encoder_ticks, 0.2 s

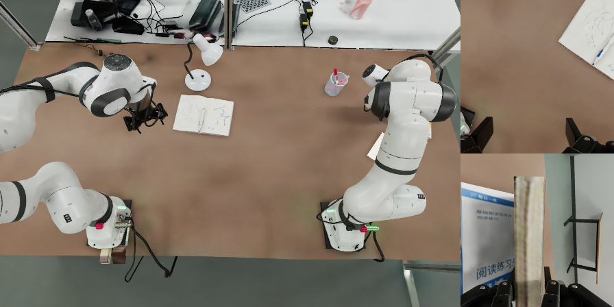R joints 2 40 -25 -108 -61 127 43, 523 -920 107, -21 -85 -49, -9 -48 87, 34. L joints -57 -31 15 -146 7 114 -72, 288 294 300, -3 -2 -100, 45 -89 0, 89. Camera -180 -2 1216, 37 -1 -93, 1 -100 2
2068,2503,1766,817,1351,3498,2542,34,1402,1699,2222,383,2123,3343,1230,89

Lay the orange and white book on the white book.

2035,2514,1786,819,1375,3542,2546,43,1402,1699,2222,383,2123,3343,1230,89
